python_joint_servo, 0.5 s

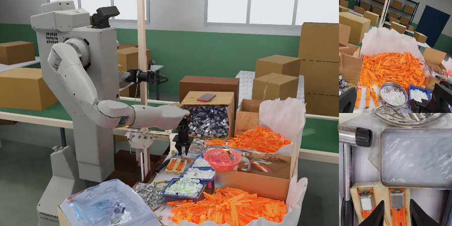R joints -60 -31 88 85 -4 -49 59, 562 -27 59, -2 12 -99, 100 2 -1, 30. L joints -42 4 2 -155 26 20 -10, 359 222 389, 100 -1 0, -1 -94 34, 89. Camera 1044 -1597 886, -32 88 -34, 94 34 0
right.servo_j([-1.053, -0.545, 1.531, 1.484, -0.065, -0.860, 1.034])
right.gripper.move(0.030)
left.servo_j([-0.735, 0.066, 0.033, -2.698, 0.446, 0.356, -0.173])
left.gripper.move(0.089)

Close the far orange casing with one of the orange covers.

right.servo_j([-1.155, -0.550, 1.656, 1.481, -0.232, -0.852, 0.932])
right.gripper.move(0.031)
